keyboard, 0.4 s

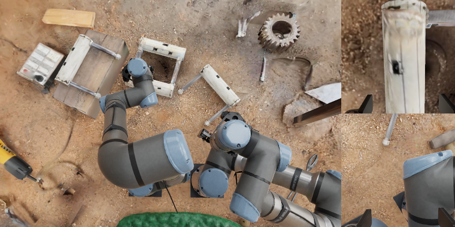R 153 923 82, 0 100 0, 86 0 -50, 88. L -132 1170 416, 4 99 13, 29 -14 95, 87. Camera 1257, -2 98 22, 100 2 0

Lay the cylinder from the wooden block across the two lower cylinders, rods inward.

L> a1 r22 s3
